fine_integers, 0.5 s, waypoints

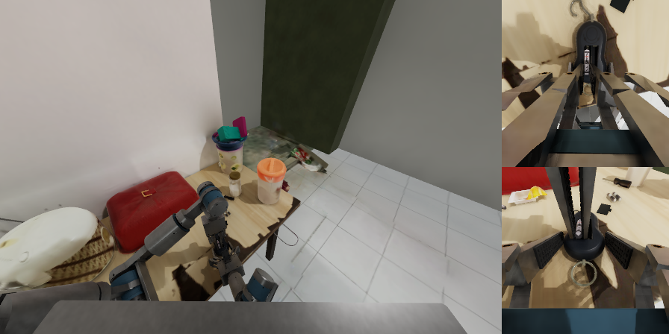R 415 138 19, 73 37 -58, 45 -90 -1, 69. L 411 144 47, -1 0 -100, 44 -90 0, 9. Base. Camera 49 1 777, 79 0 -61, 0 -100 0
41507,13752,1893,-25442,-5938,-13173,6914,41120,14431,4721,-30573,-7086,98,902,0,0,0

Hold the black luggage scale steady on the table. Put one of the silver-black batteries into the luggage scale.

41496,13774,1889,-25485,-5987,-13141,2770,41318,14280,4339,-30594,-7072,96,0,-13,7,6
